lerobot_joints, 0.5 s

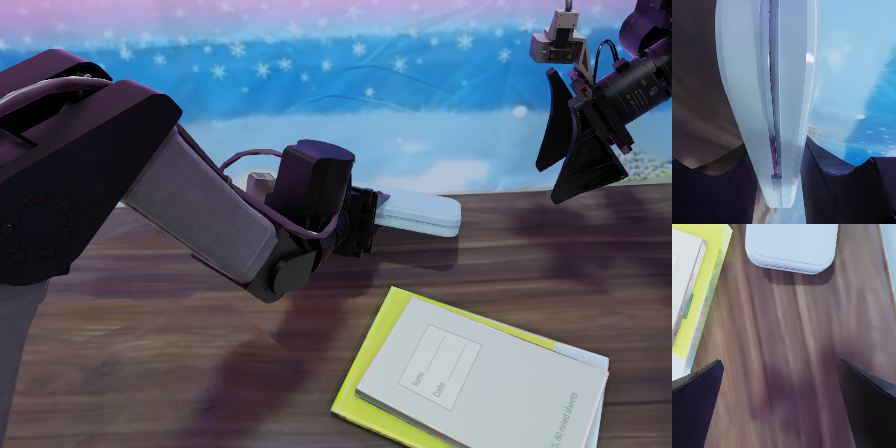R joints -2 136 127 -88 -50 -83, 437 -221 123, -4 77 -64, 97 -13 -21, 86. L joints -38 122 61 36 -17 -97, 450 -19 63, 86 -30 -40, 38 -14 91, 27. Camera -110 38 532, 75 -1 -66, -2 -100 0
{"right_j1.pos": -2.4, "right_j2.pos": 135.6, "right_j3.pos": 127.1, "right_j4.pos": -87.7, "right_j5.pos": -50.3, "right_j6.pos": -82.7, "right_grip.pos": 99, "left_j1.pos": -37.7, "left_j2.pos": 122.1, "left_j3.pos": 61.0, "left_j4.pos": 36.0, "left_j5.pos": -16.6, "left_j6.pos": -97.2, "left_grip.pos": 31}

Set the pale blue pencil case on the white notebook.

{"right_j1.pos": -2.4, "right_j2.pos": 135.6, "right_j3.pos": 127.1, "right_j4.pos": -87.8, "right_j5.pos": -50.3, "right_j6.pos": -82.7, "right_grip.pos": 100, "left_j1.pos": -40.0, "left_j2.pos": 118.7, "left_j3.pos": 57.1, "left_j4.pos": 36.7, "left_j5.pos": -17.2, "left_j6.pos": -97.5, "left_grip.pos": 0}
